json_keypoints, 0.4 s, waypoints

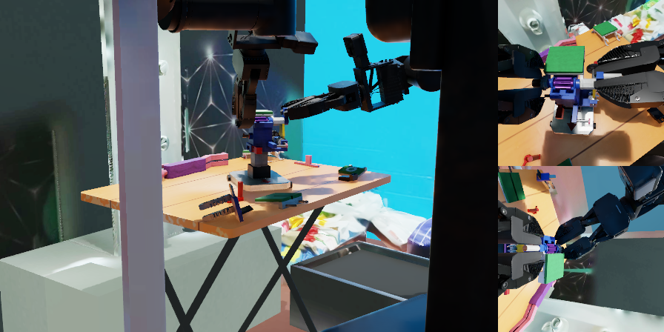R 342 -44 157, 35 91 -24, 94 -35 2, 11. L 377 58 148, 44 -16 -88, -82 31 -47, 14. Camera -696 858 311, 78 -60 -20, -61 -79 0
{"right": {"points": [300.4, -153.3, 185.6, 327.7, -38.9, 157.0, 356.7, -49.9, 157.7]}, "left": {"points": [323.6, 77.1, 253.7, 362.5, 63.2, 139.7, 390.9, 52.4, 155.9]}}

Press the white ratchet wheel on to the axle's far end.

{"right": {"points": [300.5, -153.5, 185.5, 321.7, -36.9, 156.7, 363.0, -52.5, 157.7]}, "left": {"points": [323.4, 76.9, 253.9, 367.7, 60.2, 143.1, 384.2, 53.8, 152.5]}}
